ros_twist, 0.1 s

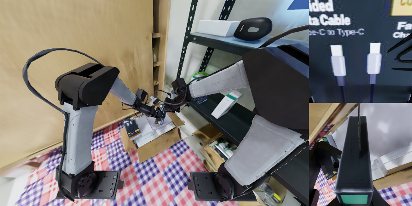R 358 -62 422, 26 47 -85, -4 -87 -49, 16. L 340 -32 384, -6 -86 -51, -57 -39 72, 89. Camera -6 0 863, 69 1 -72, 1 -100 0

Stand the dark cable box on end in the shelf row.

right_twist: {linear: {x: 0.001, y: 0.000, z: -0.003}, angular: {x: 0.01, y: 0.04, z: -0.01}}
right_gripper: {position: 0.000}
left_twist: {linear: {x: 0.000, y: 0.000, z: 0.000}, angular: {x: 0.00, y: 0.00, z: 0.00}}
left_gripper: {position: 0.066}
